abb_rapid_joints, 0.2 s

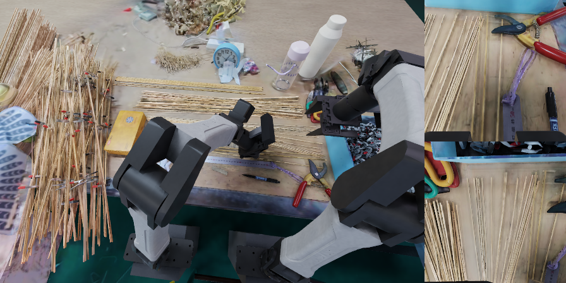R joints -22 116 111 -74 -4 68, 403 -268 144, 19 0 -98, -98 -1 -19, 73. L joints -28 115 72 -19 45 48, 327 -123 20, -5 -77 -63, -100 0 8, 10. Camera 75 10 598, 45 5 -89, 10 -100 0
T_ROB_R: MoveAbsJ [-21.6,116.4,110.6,-74.3,-4.1,68.3], vmax, fine, tool0;
T_ROB_R: g_MoveTo 73.1;
T_ROB_L: MoveAbsJ [-28.3,115.2,71.9,-19.4,44.8,47.9], vmax, fine, tool0;
T_ROB_L: g_MoveTo 9.7;

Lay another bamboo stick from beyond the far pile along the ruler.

T_ROB_R: g_MoveTo 73.8;
T_ROB_L: MoveAbsJ [-24.9,113.7,78.2,-23.6,45.8,50.1], vmax, fine, tool0;
T_ROB_L: g_MoveTo 10.5;
